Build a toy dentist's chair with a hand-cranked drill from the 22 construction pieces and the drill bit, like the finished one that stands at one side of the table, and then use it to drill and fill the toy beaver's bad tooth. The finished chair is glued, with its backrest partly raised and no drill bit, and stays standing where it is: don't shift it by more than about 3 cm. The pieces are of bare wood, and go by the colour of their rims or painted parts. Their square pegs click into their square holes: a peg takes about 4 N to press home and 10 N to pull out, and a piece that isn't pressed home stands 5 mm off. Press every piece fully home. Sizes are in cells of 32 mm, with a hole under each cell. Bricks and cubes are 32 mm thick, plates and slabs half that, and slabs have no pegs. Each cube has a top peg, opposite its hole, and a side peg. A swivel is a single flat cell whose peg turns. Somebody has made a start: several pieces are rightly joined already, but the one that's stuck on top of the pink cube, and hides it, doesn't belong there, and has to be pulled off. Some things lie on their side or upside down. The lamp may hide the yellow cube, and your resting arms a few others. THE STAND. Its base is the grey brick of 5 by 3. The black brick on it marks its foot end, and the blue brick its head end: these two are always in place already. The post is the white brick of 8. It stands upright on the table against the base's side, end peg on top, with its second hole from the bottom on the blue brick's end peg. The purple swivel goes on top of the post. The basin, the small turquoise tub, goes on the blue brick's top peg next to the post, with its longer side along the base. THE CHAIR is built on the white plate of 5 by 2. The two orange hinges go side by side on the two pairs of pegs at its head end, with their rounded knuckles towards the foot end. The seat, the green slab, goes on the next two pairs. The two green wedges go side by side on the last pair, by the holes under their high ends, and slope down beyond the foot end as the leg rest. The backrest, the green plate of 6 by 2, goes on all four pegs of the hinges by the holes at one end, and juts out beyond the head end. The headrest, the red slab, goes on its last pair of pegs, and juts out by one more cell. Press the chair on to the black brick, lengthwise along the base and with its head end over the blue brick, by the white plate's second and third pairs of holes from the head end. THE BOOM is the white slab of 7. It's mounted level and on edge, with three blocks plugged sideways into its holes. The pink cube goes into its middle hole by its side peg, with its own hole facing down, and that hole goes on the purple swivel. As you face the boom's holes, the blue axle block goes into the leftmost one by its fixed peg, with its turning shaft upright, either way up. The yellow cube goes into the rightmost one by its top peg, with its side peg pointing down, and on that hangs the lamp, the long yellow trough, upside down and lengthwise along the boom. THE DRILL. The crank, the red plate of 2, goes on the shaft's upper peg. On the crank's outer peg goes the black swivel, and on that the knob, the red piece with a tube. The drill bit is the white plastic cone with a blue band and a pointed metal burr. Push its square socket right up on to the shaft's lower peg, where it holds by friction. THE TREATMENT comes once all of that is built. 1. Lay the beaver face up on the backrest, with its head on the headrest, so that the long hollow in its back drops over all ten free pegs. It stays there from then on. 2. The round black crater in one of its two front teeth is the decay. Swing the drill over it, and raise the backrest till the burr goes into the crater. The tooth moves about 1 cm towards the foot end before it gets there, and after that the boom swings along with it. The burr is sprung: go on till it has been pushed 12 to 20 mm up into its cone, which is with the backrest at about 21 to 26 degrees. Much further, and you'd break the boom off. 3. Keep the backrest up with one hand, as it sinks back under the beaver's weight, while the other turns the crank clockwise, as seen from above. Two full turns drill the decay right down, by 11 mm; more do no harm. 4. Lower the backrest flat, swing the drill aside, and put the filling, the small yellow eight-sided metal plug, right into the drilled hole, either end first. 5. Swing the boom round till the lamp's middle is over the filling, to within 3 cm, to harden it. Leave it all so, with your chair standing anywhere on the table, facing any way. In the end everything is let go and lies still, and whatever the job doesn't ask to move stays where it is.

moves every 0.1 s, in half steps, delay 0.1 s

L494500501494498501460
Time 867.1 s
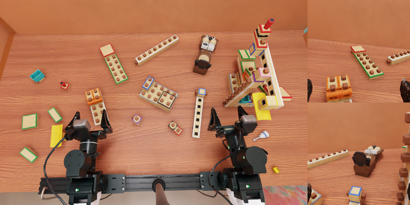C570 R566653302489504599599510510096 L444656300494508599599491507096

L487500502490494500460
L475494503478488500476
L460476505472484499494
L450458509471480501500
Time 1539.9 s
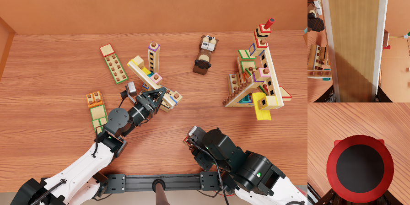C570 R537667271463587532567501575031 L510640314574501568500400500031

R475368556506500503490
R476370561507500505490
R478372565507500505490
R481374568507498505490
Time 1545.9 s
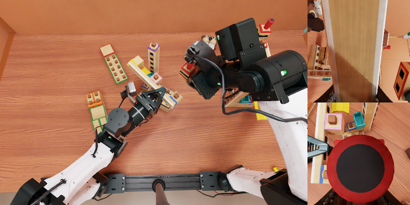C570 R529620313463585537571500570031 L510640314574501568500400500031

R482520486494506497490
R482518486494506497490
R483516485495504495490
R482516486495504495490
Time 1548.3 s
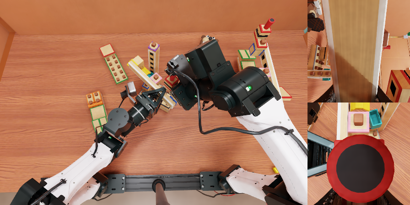C570 R518628308463586535572503569031 L510640314574501568500400500031

R501512496499504496490
R501514496499504494490
R501514496497502493490
R501514496497502493490
R501514496497502495490
R501514496497502495490
R501514496497502495490
R501514496497502493490
R503514496497502493490
R501514496497502495490
R501514496497502495490
R501514496497502495490
R501514496497502495490
R501514496497502495490
R501514496497502495490
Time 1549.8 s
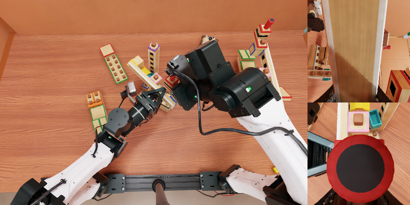C570 R518628308463586536572503569031 L510640314574501568500400500031

R499510496
R500508498
R500506498
R500506500
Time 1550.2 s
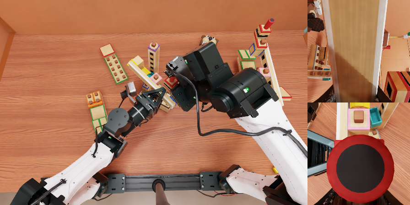C570 R518629308464586535573502568031 L510640314574501568500400500031

R500504500
R500504500
R500504498
R498508498
R497510495496498499490
R497508495
R496504497
R498504500
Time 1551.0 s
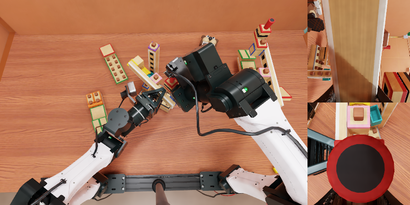C570 R518630307465587535573502568031 L510640314574501568500400500031

R500504500
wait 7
R500506500500498500490
R500508500
R500508502
R500504502
R500504500502496498490
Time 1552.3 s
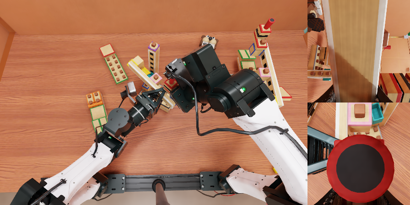C570 R518632307465587534572503569031 L510640314574501568501400501031

R501504496502494498490
R504500501502502498490
R506500503500510500490
R505496505502510502490
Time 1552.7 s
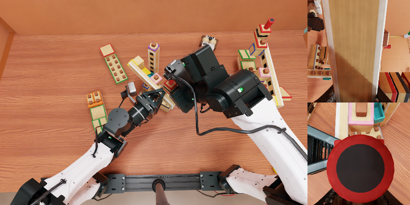C570 R518633307465588533571502570031 L510640314574501567501400500031

R503496505504510503490
R500496502504500501490
R498498498504492499490
R502498500504496499490
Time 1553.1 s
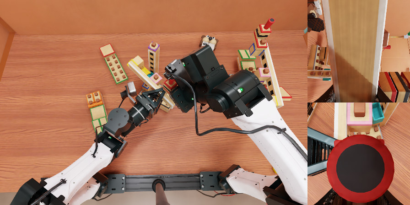C570 R518633307465587534572503569031 L510640314574501568501400500031

R504498501502500498490
hold
R502496500
hold
R502496500
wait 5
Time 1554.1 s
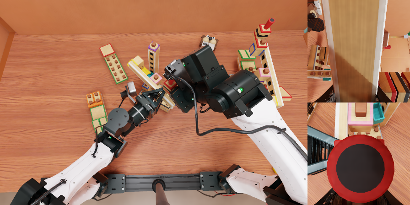C570 R518633307465587534572502570031 L510640314574501568501400500031

hold
hold
hold
hold
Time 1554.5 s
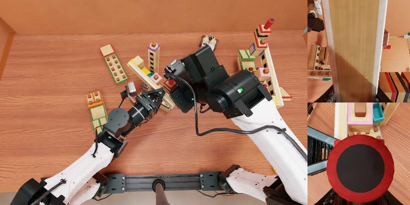C570 R518633307465587534572502569031 L510640314574501568501400500031

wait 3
R502508498498500500490 L500482498503500496490
R503520496494500499490 L500464498508500491490
R505532495491500496490 L500448498510500488490
R505544495489500494490 L500436498513500484490
R505546495487502493490 L500438498511500486490
R505550495485502493490 L498428498513500484490
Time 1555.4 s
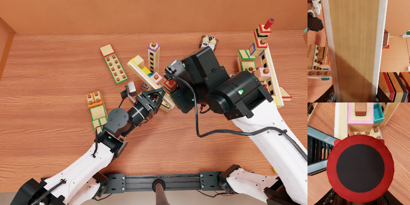C570 R518633307465587534572502569031 L510639314574500567500400500031

R507556493483500491490 L498420498515500483490
R507560493481500490490 L498412498518500481490
R507564493480500488490 L498406498520500479490
R507564493480500488490 L498406498520500479490
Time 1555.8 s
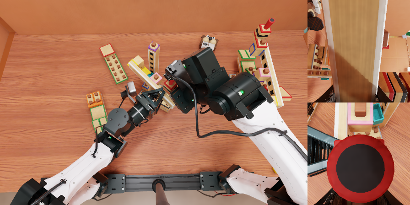C570 R518633307464587535572502569031 L510639314574500567499400501031

R507562495476500485490 L498408498520500479490
R507562495475500483490 L498408498520500481490
R507562495481500482490 L498408498520500481490
R505564493489500484490 L498408498520500481490
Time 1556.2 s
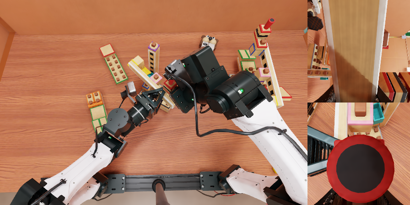C570 R518633307465587534572502569031 L510639314574499567498400501031

R507564493490500490490 L498408498522500482490
R510568492489500494490 L498408498522500482490
R510566492480500496490 L498408498520500481490
R509564494472502497490 L498408498518500479490
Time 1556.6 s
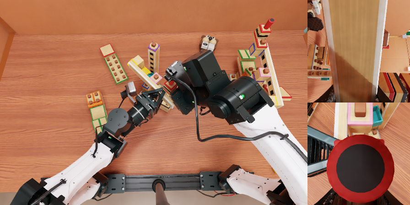C570 R518633307464585538572500569031 L510639314574500567500400500031

R505562493467500492490 L498408498517500477490
R505560497466500487490 L498408498517500477490
R503560494474500485490 L498408498516500479490
R503562494482498486490 L498408498520500481490
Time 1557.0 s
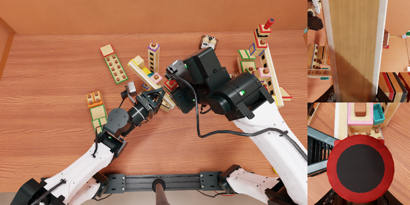C570 R518633307463586534572504569031 L510639314574500567499400501031

R505562495484500487490 L498408498522500482490
R507564493482500486490 L498408498522500482490
R507564493482500486490 L498408498522500482490
R507564493482500486490 L498408498522500482490
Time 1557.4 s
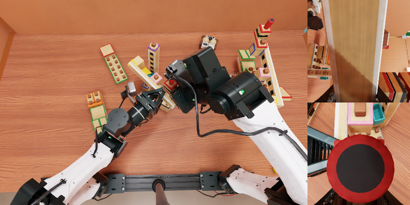C570 R518633307463586534572504569031 L510639314574500567498400501031

R507564493482500486490 L498408498522500482490
R507564493482500486490 L498408498522500482490
R507564493482500486490 L498408498520500481490
R507566493480500486490 L498412498520500481490
R507568493480500486490 L498418498517500483490
R507568495480500486490 L498418500515500483490
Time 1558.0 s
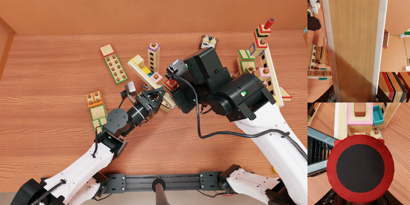C570 R518632307462586535572503569031 L510638314574498567498400499031

R507570495479500484490 L498420500515500483490
R505572495479500484490 L498420500515500483490
R505556497484500489490 L500438500513500486490
R503544496487500492490 L500452500510500490490
R502534498489500492490 L500462500508500491490
R503536496487500492490 L500464500506500491490
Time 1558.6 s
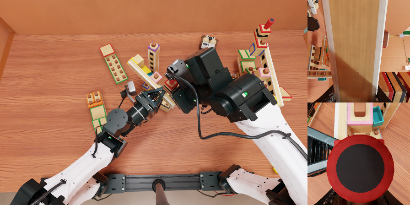C570 R518631307462585536572503569030 L510637314574497567498400498031

R502530498491500494490 L500474500503500493490
R502524500491500494490 L500480500503500494490
R500520500493500497490 L500486500
R500514500494500497490 L500494500501500496490
R500514500494500499490 L500502500498500500490
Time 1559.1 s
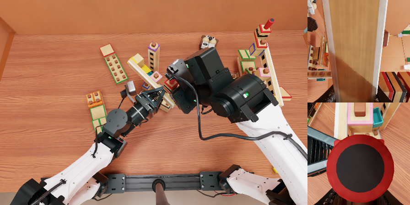C570 R518631307462585537572502569031 L510636314574496567497400497031

R502512502494502499490 L502512500
R502510502 L502514500
R502510502 L502514500
R502514502494502499490 L502518500494500501490
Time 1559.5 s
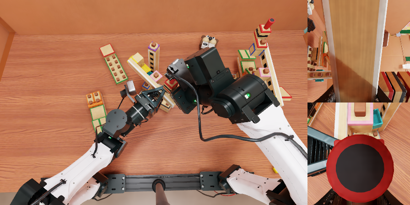C570 R518630307462585537572501570031 L510635314574494567497400495031

R502516502494502499528 L502520500491500502490
R502516502492502499528 L502520500491500502490
R502516502494502499522 L502520500493500503490
R499514506 L503534505491500506490
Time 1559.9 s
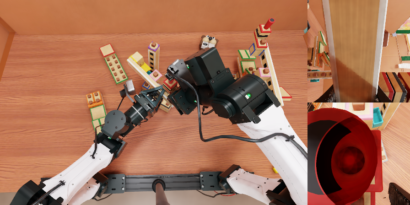C570 R518630306463585537572502569057 L509633313574492567494400494031

R501514506 L503534505491500506490
R501516506 L504534503491500506490
R499516506 L504534503491500506490
R499516506 L503534505491500506490
R501516506 L503536505490500508490
R499516506 L503536505490500508490
R499516506 L503534505490500508490
R501516506 L503534505490500508490
R499516506 L503534505490500508490
R499516506 L504534503491500506490
R508500500 L503534505490500508490
R514482490 L503534505491500506490
R521464486 L504532503491500506490
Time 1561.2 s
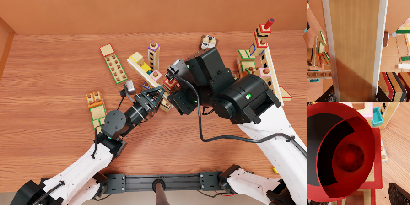C570 R519630305464586535572502569057 L509633313574492567494400494031

R516448491 L503532505493500507490
R508458501505500505500 L503534505492500509490
R503474507503500505500 L503536505492500509490
R502490509 L503536505492500509490
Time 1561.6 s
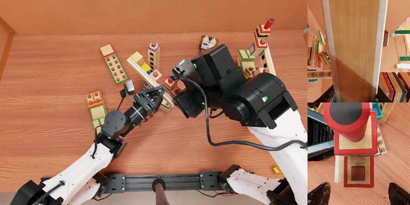C570 R522624302464587535572502569057 L509633313574491567493400494031

R500492510 L503536505492500511490
R500494512 L503538505492500511490
R498494512 L503538505492500511490
R498494510 L503536505492500511490
R498494510 L503538505492500511490
R498494510 L503536505492500509490
R498494510 L503536505492500509490
R498494510 L503538505492500511490
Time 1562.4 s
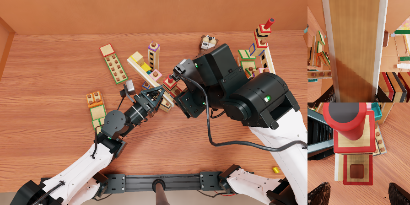C570 R522624302464587535573502568057 L509633313574490567492400494031

R497498507 L503538505490500510490
R495500505 L503538505490500510490
R495502505 L503538505492500511490
R495502505 L503534505492500509490
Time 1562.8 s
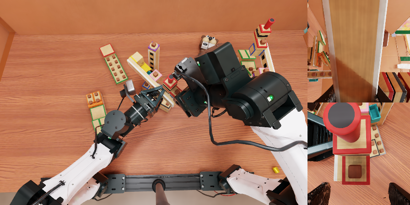C570 R522623302464586535573503568057 L509633313574491567493400495031

R495502505 L503534505492500509490
R495502505 L503534505492500509490
R497502506 L504534503492500509490
R497502504 L503534505492500509490
R497502504 L503534505492500509490
R495502503 L503534505492500509490
R495502503 L503534505492500509490
R495502503 L504534503492500509490
R495502503 L503534505492500509490
R495502503 L504528503495500507490
R497502504 L504528503495500507490
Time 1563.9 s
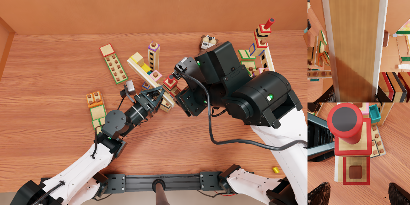C570 R522623303464586535573503569057 L509634313574492567493400496031

L504528503495500507490
L504528503495500507490
L504528503495500507490
R500490502 L504528503495500507490
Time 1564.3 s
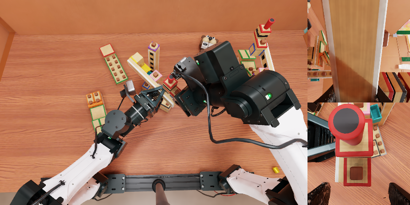C570 R522623303463586535572503569057 L510634313574493567494400496031

R498480502 L502522502497500507490
R500484500 L500514500
R500494498 L500508498
L500506498
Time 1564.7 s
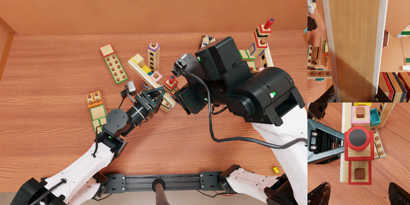C570 R521620303463586536572503569057 L510636314574496567496400498031

R501504496 L500506498
R503504496 L500506498
R503504496 L500506498
R501504496 L500506498
R501504496 L500506498
R503504496 L500506498
R503504496 L500506500
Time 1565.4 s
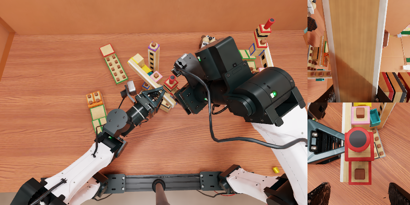C570 R521620303463586536572503569057 L510636314574496567496400497031

R502504498 L498506500
R503504496 L500506500
R501504496 L500506498
R501504496 L500506498
R503504496 L500506498
R503504496 L498506500
R503504496 L498504500
R503504496 L500506498
R501502496 L500504498
R500502498 L500504498
L498504500
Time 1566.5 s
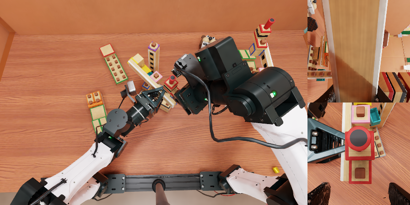C570 R522620303463586535572503569057 L510637314574496567497400497031

L498504500
L500504500
R498498500500500500460 L500504498
R493498503500500500460 L500504498
R491496504500500500465 L500504500
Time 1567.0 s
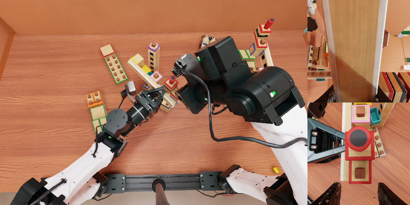C570 R521620303463586535572503569027 L510637314574496567497400497031

R489498504500500500482 L498504500
R489496502 L500504500
R489496502 L500504498
R487496502 L500504498
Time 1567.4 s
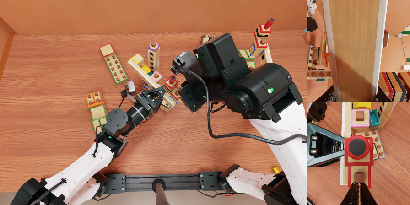C570 R521620305463586535572503569000 L510637314574496567497400497031

R486498501 L500504500
R490504500 L498504500
R494512499 L500504500
R494512497 L500504498
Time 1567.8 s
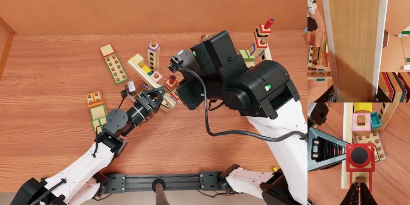C570 R519619306462586535572503569000 L510637314574496567497400497031

R497512495 L500504498
R497512493 L500504500
R497512493 L498504500
R497512493 L500504500
R497512493 L500504498
R497512493 L500504498
R499512494 L500504500
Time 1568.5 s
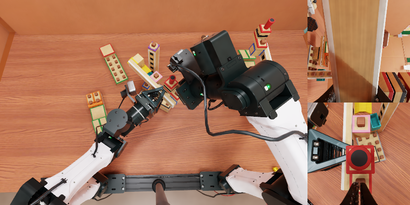C570 R519620306462586535572503569000 L510637314574496567497400497031

R501508494
R503500496
R501498496
R503498496
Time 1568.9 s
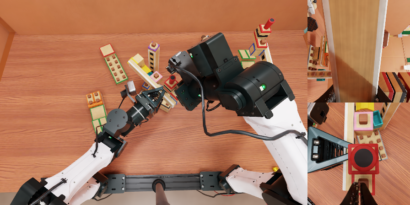C570 R518621305463586534572504569000 L510637314574496567497400498031

R503498496
R503498496
R503498496
R503498496
R502498498
R500498498
hold
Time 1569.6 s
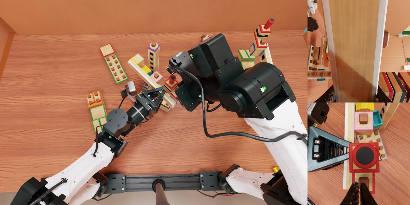C570 R519621305463586535572504569000 L510637314574496567497400498031

hold
R500504500 L498492498501500496490
R502510500 L498482498503500494490
R502514500 L498474498505500493490
R502514498 L498468498506500491490
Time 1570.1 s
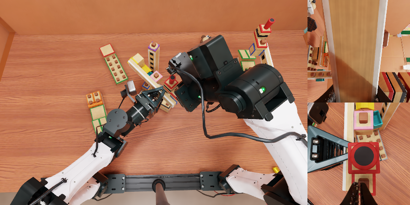C570 R518622305463586535573504569000 L510636314574495567496400497031

R504516499496500497500 L497460495506500489490
R504520499495500495500 L497456495506500489490
R506524499493500493500 L497448495508500487490
R508532500490500490500 L496440497511500486490
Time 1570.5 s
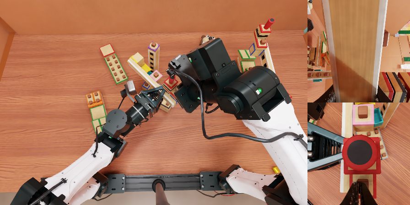C570 R519624305463586534573504569000 L510635314574493567495400496031

R509538498488500488500 L496430497511500484490
R511546498486502485500 L495420495514500482490
R513556496483502483500 L495410495516500479490
R513560496481502482500 L495398495519500477490
R513566496479502480500 L493388495521500473490
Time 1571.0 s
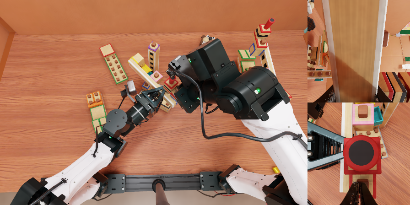C570 R519624305464587534573503569000 L510636314574495567496400496031

R513570496477502479500 L493380495524500472490
R513570496477502479500 L493376495524500472490
R511568498477502479500 L493378495524500472490
R509566498477502479500 L493378495524500472490
R511568496477502479500 L493378495524500472490
R514568492477502479500 L493378495524500472490
R515568495477502479500 L493378495524500472490
R517568497477502479500 L493380495524500472490
